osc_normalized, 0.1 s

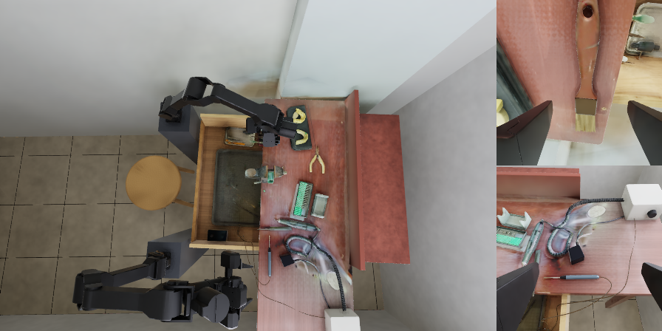R 351 -313 282, 76 -1 -65, 0 -100 1, 86. L 431 258 51, 12 32 -94, -99 2 -12, 61. Camera 346 -103 1041, -1 18 -98, 100 2 0

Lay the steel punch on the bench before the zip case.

[0.000, 0.000, 0.000, 0.000, 0.000, 0.000, -1.00, -0.027, 0.006, 0.022, -0.017, -0.114, -0.014, -0.97]
